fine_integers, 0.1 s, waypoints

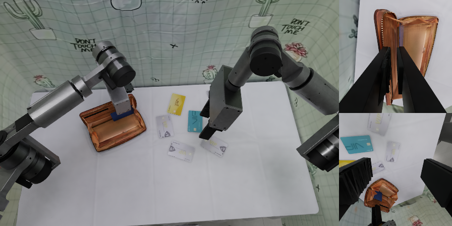R 420 -103 192, -23 28 -93, -94 16 29, 69. L 541 168 115, 7 10 -99, -92 -37 -10, 8. Camera 190 14 832, 39 -2 -92, -5 -100 0
41984,-10257,19215,19465,-23931,-5860,6922,54099,16784,11501,-25125,16851,-29,829

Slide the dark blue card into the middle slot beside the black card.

41999,-10271,19152,19380,-23982,-5888,6956,54019,16073,11925,-25074,16938,-178,832
